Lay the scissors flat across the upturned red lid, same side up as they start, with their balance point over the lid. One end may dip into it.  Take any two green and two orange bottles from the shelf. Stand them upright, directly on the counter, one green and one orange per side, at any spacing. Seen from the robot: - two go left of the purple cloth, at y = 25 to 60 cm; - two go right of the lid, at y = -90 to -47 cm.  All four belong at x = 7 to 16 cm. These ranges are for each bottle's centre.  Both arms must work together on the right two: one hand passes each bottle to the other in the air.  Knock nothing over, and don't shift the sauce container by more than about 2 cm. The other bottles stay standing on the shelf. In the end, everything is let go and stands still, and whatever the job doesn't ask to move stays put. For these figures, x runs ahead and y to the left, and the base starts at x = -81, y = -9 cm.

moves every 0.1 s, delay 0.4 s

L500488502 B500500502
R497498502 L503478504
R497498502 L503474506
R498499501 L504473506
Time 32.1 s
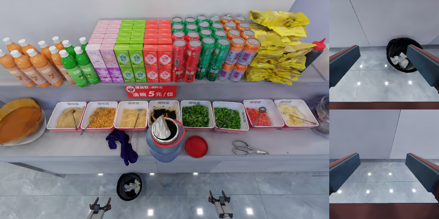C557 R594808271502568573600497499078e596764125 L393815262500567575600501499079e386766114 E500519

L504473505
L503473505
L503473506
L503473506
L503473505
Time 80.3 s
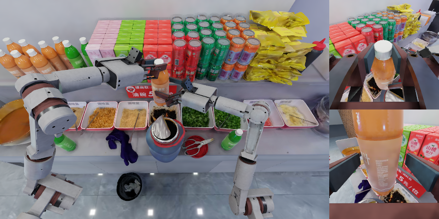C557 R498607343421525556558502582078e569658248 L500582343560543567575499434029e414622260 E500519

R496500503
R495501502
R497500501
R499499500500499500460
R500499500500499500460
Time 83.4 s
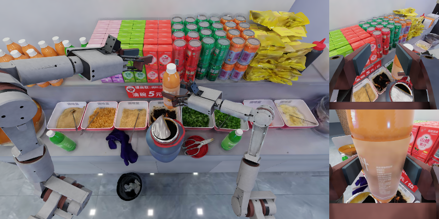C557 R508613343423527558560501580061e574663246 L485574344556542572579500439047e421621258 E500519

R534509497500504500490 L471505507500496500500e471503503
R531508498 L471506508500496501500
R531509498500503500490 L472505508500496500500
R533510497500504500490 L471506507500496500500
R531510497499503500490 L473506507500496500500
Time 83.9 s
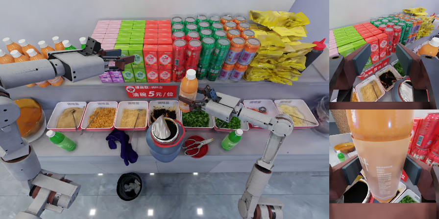C557 R525617341426526562565501576061e582669243 L470577348551542575583500444047e410624260 E500519

R532509497499503500490 L472505508500496500500
R534510497500504500490 L470505508500495500500
R531509497500504500490 L473505507500496500500
R531510496500503500490 L472506507500496500500
R533510496500503500490 L471506507500496500500
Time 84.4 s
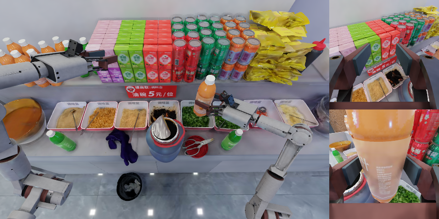C557 R540622340429527565568502573061e590673240 L458580351546542578586499450047e402627260 E500519

R532511497500504500490 L472506507500496500500
R531510497500504500490 L473505507500496500500
R533511496500504500490 L472506507499496500500
R531510496500503500490 L473505507500496500500
R530510496499503500490 L472504507500496500500
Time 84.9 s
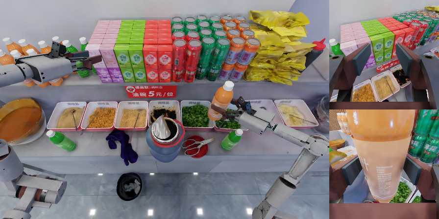C557 R557627338434527570573502569061e598678236 L442583355540542582590499457047e396630260 E500519

R532510497500504500490 L471506507499496500500
R531510497500504500490 L473505507500496500500e494504498
R531511496499503500490 L473506507500496500500e494505498
R532511496500503500490 L472506507500496500500
R531510497500504500490 L472505507500496501500
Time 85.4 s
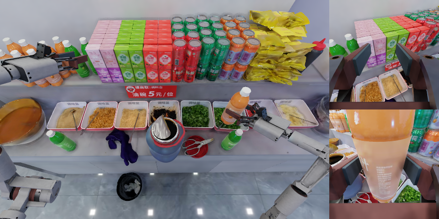C557 R575633335439526574577501563061e606683230 L426586359533542585593499464047e389633259 E500519

R530510496500504500490 L473506507500496500500
R532510496500504500490 L471506507500496500500
R532511496499503500490 L472506506500496500500
R530512496499503500490 L473505506500496500500
R531514496500504500490 L471506507499496500500
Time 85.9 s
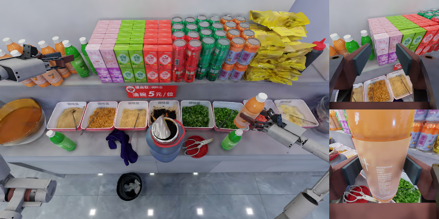C557 R592638333444526578581501558061e612686224 L411589363526542587596499471047e384635257 E500519

R530515496500504500490 L471505507499496500500
R523521497 L473505507500496500500
R520527497500502500490 L470506508500496500500
R518527497 L473506507500496500500
R511530498 L473505506500496500500
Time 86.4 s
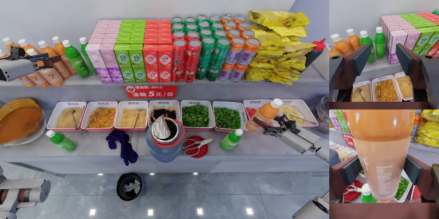C557 R608645331449527582585502553061e617689217 L396592367520542588598499479047e378636256 E500519

R505533499 L471506506500496500500
R502533499 L472505506500496500500
R501533499 L472506507499496500500e485498496
R500534499 L471506507500496500500e484498495
R500534499 L471505506500496501500
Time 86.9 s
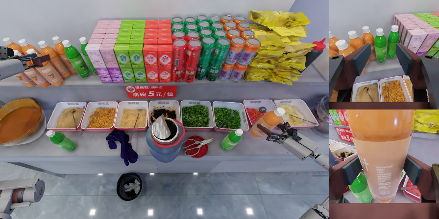C557 R616660330451526583586501551061e618695209 L381595371513542590599499486047e373637254 E500519

R500534499 L472507507499496500500
R500535499 L471506508500496500500
R499532499 L473506507500496500500
R499530499 L477507510500496500500
R500526499e497505487 L484507512
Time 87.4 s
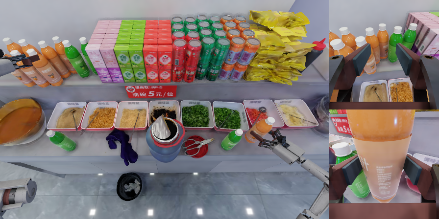C557 R617675330451526583586501551061e614700202 L368599374507542590600499493047e367637253 E500519

R500522499e499504489 L487506510499498500500
R499517499 L489504508
R500513499 L492503507e493497498
R500511499 L495503506e493498498
R500509500 L497503506
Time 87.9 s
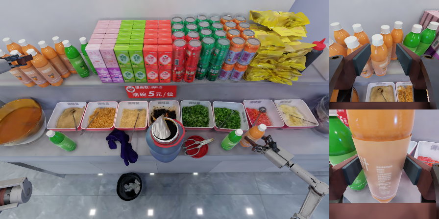C557 R617692329450526583586501551061e611703196 L356603380501543590600499499047e364636252 E500519

R499507500 L499502505
R499505500 L499502504
R500505499 L500501504
R500504499 L500501504
R500504500 L499501504
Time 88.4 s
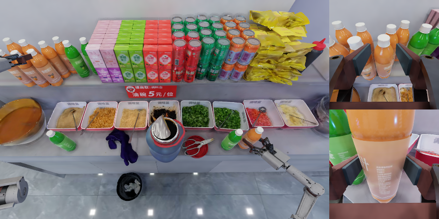C557 R617697329451527583586501551061e610704194 L353604383500543590600499500047e363634251 E500519

R500504500 L499502504
R499503500 L500501502
hold
Le495500498
Le495500498
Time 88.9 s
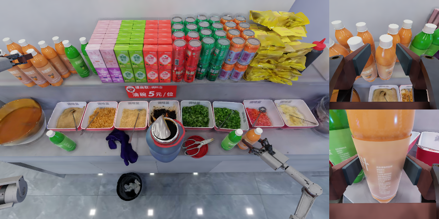C557 R617699329451526583586501551061e610705193 L351605385500543590600499501047e363633252 E500519

hold
hold
hold
hold
hold
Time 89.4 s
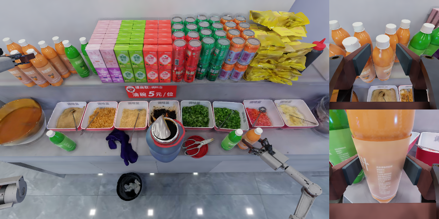C557 R617699329451526583586501551061e609705193 L353606386501543590600499500047e362633252 E500519

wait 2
R500499500500501500519 L500500511
R500500500500501500519 L501502521
R500499500500500500516 L502505521
R501500500499500500505 L501507519
R503496496 L500504512
R505492492 L500501505
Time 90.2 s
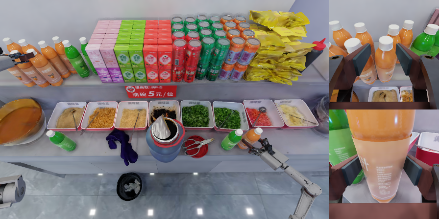C557 R617699329451526583586501550067e609705193 L351606389500543590600499501047e362631252 E500519

R507491489 L500500502500499500460
R508490487 L501500500500499500460
R509489486 L501499500500500500466
R509489486 L500499500500500500473
R509490486 L500499500500500500473
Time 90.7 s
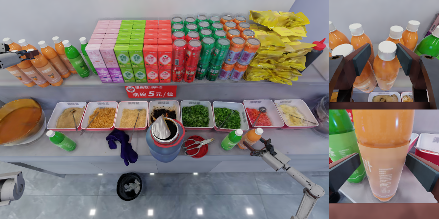C557 R618697327451526583586501551078e610705192 L351608396500543590600499501041e365626254 E500519

R508490487 L500500500500500500473e494500498
R505494493 Le494500498
R506493492 L501493497
R507490488 L503486495
R506493491 L503488496
